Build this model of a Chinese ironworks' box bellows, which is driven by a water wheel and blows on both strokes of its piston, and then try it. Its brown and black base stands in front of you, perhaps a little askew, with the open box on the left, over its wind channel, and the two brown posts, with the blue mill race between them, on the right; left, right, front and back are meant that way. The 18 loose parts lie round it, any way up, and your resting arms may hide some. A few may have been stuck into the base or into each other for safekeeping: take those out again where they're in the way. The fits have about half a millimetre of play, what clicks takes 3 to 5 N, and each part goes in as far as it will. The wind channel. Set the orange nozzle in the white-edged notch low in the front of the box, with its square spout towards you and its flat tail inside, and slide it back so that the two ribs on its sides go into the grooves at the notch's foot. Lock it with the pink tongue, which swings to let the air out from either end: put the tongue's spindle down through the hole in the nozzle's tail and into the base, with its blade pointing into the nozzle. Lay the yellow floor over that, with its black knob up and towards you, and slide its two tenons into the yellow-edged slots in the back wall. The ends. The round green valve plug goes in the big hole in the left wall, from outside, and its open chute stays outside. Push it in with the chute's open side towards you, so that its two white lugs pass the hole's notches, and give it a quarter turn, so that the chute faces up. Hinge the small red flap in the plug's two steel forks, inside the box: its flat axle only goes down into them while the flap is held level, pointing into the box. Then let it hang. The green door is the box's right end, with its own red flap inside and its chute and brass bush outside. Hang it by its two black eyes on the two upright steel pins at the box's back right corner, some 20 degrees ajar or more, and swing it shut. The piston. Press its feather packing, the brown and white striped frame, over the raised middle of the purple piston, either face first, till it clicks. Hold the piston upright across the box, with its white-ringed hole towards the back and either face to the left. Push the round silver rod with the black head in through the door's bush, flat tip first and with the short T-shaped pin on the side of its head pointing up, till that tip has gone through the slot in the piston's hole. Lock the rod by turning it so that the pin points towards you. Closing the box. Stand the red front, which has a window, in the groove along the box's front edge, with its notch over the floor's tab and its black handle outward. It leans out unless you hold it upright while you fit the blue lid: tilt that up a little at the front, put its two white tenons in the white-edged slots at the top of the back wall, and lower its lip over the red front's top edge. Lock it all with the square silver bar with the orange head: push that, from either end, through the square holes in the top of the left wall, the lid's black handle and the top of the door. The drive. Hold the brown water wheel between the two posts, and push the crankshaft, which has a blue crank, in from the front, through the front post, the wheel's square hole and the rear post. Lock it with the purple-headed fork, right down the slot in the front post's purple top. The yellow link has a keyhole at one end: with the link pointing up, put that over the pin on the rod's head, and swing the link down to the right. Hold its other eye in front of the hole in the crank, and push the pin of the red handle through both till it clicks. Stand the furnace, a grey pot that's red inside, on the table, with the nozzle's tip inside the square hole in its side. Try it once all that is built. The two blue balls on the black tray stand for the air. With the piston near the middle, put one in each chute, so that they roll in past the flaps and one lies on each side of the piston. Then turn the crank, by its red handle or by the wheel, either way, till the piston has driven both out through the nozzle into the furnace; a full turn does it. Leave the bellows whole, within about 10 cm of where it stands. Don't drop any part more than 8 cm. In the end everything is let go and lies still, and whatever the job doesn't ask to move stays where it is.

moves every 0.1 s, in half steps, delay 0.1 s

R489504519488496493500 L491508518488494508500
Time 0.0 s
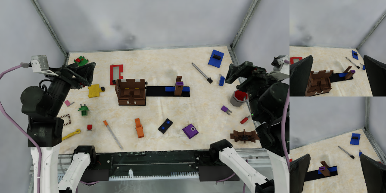C559 R578626352515500599595526486091 L441620357533481593582458462090

R478508537475492485500 L480516536478486515500
R465522570455484475500 L466528559460478528500
R454542594438476468500 L453536568452470539500
R454568601427470469500 L447552559444470550500
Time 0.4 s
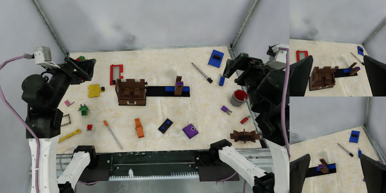C559 R575625361512513598598517485091 L438623366527499596588459475090

R454584594422466473500 L442568546439472557500
R466582563433466482500 L439574525438478559500
R476570538444470490500 L439574512439482561500
R487540502466478494500 L445562493447488555500
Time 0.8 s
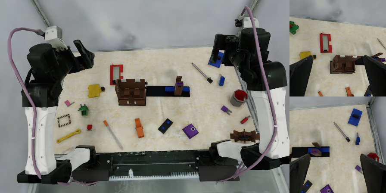C559 R569638379504549587600502495091 L432634377513535593597478495090

R492512484486484498500 L455546484457492548500
R494502478496490500500 L467526478474496533500
R498496483500494500500 L477508476486498522500
R500492487 L485496478497498512500
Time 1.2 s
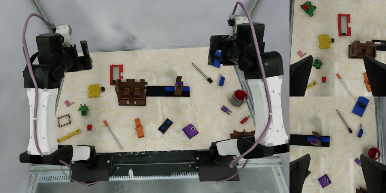C559 R568641378499556583600501500091 L427641377503555584600494500090

R504490489 L490484485503500510500
R502488490 L493478490505500506500
R503490492 L496476491507500505500
R500494496 L497478495508500503500
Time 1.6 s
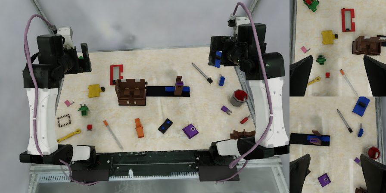C559 R568640377499555584600501501091 L426641376501555583600497500090

L498488496
L498492496
L498492496
L499494498
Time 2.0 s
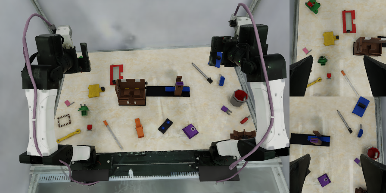C559 R568639376498554584600501501091 L426640375501555584600498500090

L500496500
hold
L500500504
L500502504
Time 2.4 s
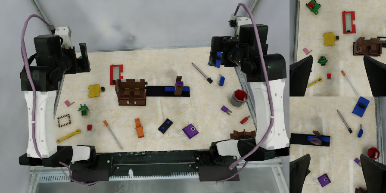C559 R568639376498554584600501501091 L426639375501554584600498500090

L500502504
L500502504
L500502504
L502502504
L501504502
L501504502
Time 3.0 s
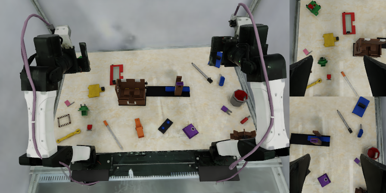C559 R568640376498555584600501501091 L426639375501553585600498500090

L501504502
L503504501
L503504501
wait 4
R516526492488500497500 L487530491486500503500
R531554485472500493500 L473558482470500503500
R554594465452500492500 L457598458448500503500
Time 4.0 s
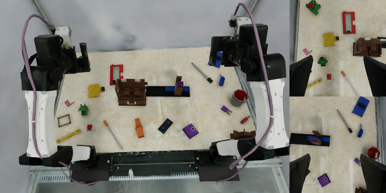C559 R570641377500556583600501500091 L425640375500555584600498501090

R562628445432498493500 L447632437429500501500
R553628432430494498500 L459626429429504497500
R537612426435490503500 L476606427437508493500
R513572440456488506500 L493568441456510492500
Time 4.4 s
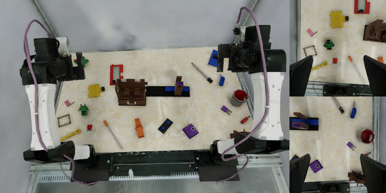C559 R581656371504577564600498496091 L416656369496576565600500506090

R498542454471490505500 L503544452468510493500
R491524469484490503500 L507528465479510493500
R490516476488494503500 L507520472484508494500
R492514479490494503500 L506516479487506495500
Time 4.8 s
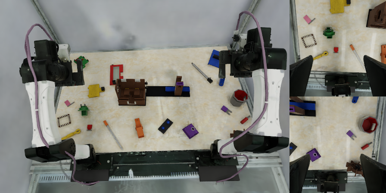C559 R582660368501582558600499499091 L415660365498581558600499504090

R495514480490496503500 L506514481488504495500
R496512482492496502500 L506514481488504495500
R498508487494498501500 L506514481488504495500
R500502491 L504512485489504496500
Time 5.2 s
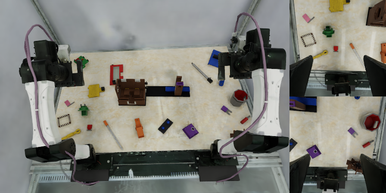C559 R581662366499584554600500502091 L416661364500582557600498503090

R500498496 L504508489492502497500
L502504495
R501496502
R501496502 L500496500
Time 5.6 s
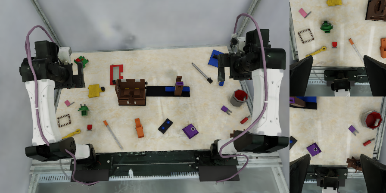C559 R581662365499585553600500502091 L416662363502585553600497502090

R501496502 L499496503
R501496502 L499494503
R501496502 L499496503
R501496502 L499496503
R501496502 L499496503
R501496502 L499496503
R501496502 L499496503
R501496502 L525512506496496497468
R501496502 L552530510488494495468
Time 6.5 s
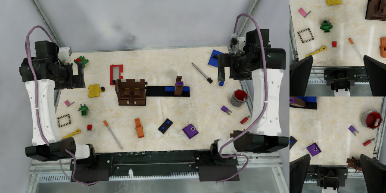C559 R581662365499585553600500502091 L416662363502585553600497502081

R501496502 L591558509479488493477
R501496502 L617584507470480493500
R501496502 L624598499468472498500
R501496502 L623596493473464504500
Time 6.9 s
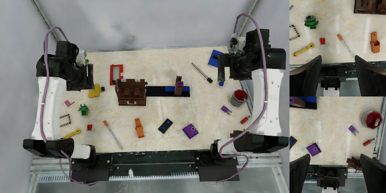C559 R581662365499585553600500502091 L435672362506591540600493501059

L618594482483460511500
L616592472490460516500
L610594462499460521500
L605594455507460523500
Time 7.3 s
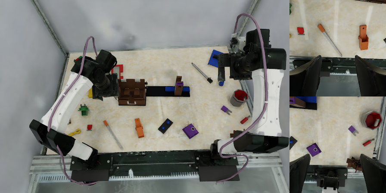C559 R581662365499584554600500502091 L456685356498595530600499509059

L595596444517462525500
L590594438526464525500
L579596430537470522500
L573596426546474517500
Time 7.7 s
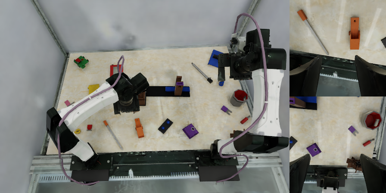C559 R581661365499584554600500502091 L474700343485593534598510516059

L558596427555478509500
L551592431563482501500
L534580452562486494500
L523568469559490489500
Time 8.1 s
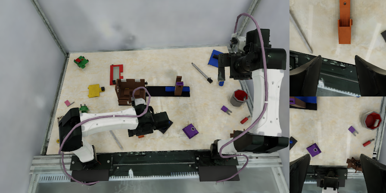C559 R581661366499584554600500502091 L484716326482584552598510519059

L508558503549492487500
L499556525543494488500
L491548545534496492500
L489542554527498496500
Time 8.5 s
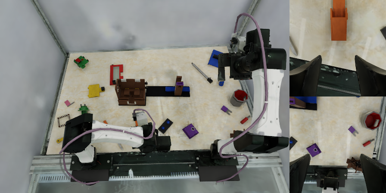C559 R581661366499584554600500502091 L485726324486576564598500522059

L491528549521498501500
L488516544517500503500
L486506531515502508500
L481504520514504511500
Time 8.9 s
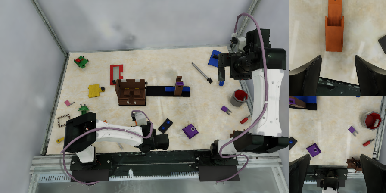C559 R581661366499584554600500502091 L487729329488575565597494524059

L477500518514504511500
L475500517513504514500
L472502516513502514500
L472500516513502514500
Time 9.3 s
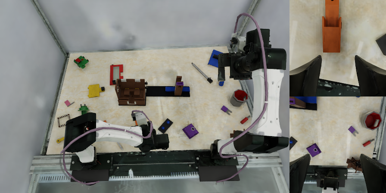C559 R581661366499584554600500502091 L487729329489574566597493524059

L474500515511502513500
L480498510508502512500
L487498506506502508500
L490498503503500505500
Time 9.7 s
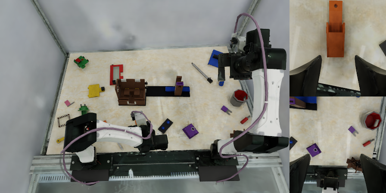C559 R581661366499584554600500502091 L485729331487570570597496523059

L494500501
L495500498
hold
hold
